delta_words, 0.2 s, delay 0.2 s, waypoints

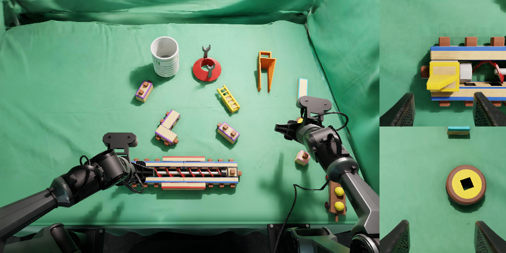R 331 759 308, 16 86 48, 97 -6 -23, 50. L -151 754 182, 0 97 26, 100 0 0, 47. Camera 851, 1 92 38, 100 -1 0

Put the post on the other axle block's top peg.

R right 16 down 16 near 64 tipnear 11 cw 14 tipleft 7 close 1 L right 1 near 1 tipaway 0 open 1
